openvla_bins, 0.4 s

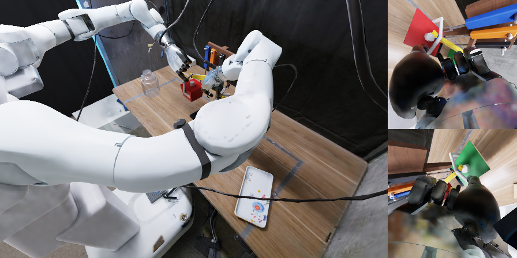R 96 -145 746, 33 40 86, 62 60 -52, 29, tips -23 -141 244, -21 -180 244, -5 -142 145, 21 -138 143, 37 -147 131. L -44 -273 862, 44 30 85, 61 59 -53, 29, tips -43 146 231, -42 185 228, -20 154 132, 0 155 130, 15 166 116. Camera 750, -1 -65 -76

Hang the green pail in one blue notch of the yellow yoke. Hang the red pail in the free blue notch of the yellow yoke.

110 152 75 128 128 128 87 128 128 128 128 128 128 128 128 128 128 128 128 128 128 128 71 123 103 128 128 128 87 128 128 128 128 128 128 128 128 128 128 128 128 128 128 128
